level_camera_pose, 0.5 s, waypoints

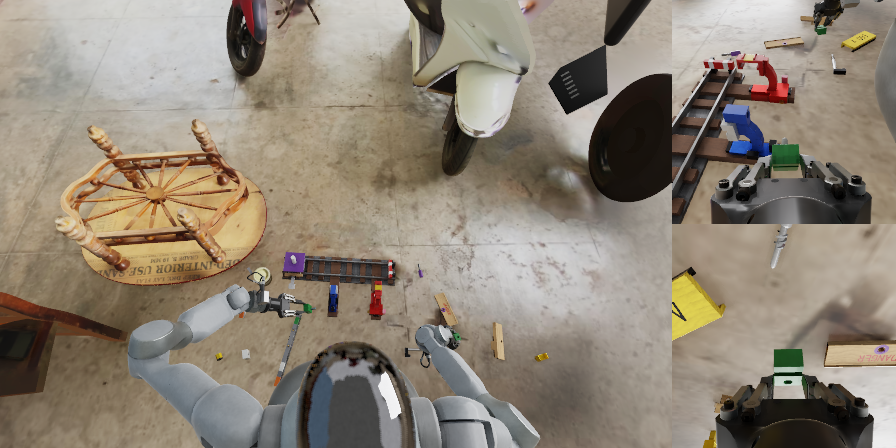R 485 1478 254, 58 80 15, -28 2 96, 30. L -137 1372 349, 76 65 7, 8 1 -100, 30. Camera 1541, -1 88 47, 100 1 0
R621870314558580515472502596030 L466843337576565507508501400030

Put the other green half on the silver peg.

R581868315528596492457520588000 L443862336552585488478500403000
